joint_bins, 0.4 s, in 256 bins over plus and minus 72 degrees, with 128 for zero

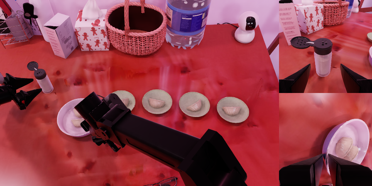R joints 51 142 115 -28 2 91, 377 174 26, 38 42 -82, 52 64 57, 10. L joints 26 132 83 1 62 43, 519 393 58, 67 -65 -35, -69 -72 1, 59. Camera 8 -18 708, 60 6 -79, 6 -100 -3

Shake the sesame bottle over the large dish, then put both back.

126 131 132 127 130 128 0 128 127 127 127 129 130 169
